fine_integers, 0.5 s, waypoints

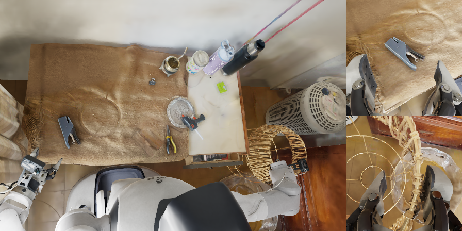R 86 -893 -40, -7 -75 -65, -97 -9 21, 49. L 247 345 170, 82 -47 -33, -49 -87 0, 84. Camera 174 215 1265, 18 -31 -93, -7 -95 30
8614,-89272,-4007,18191,-15090,6078,4937,24664,34547,17004,22714,-5996,16051,8423

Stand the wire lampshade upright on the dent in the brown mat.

8191,-91787,-3879,19168,-13484,6052,4991,24657,34560,17014,22711,-5978,16050,8514
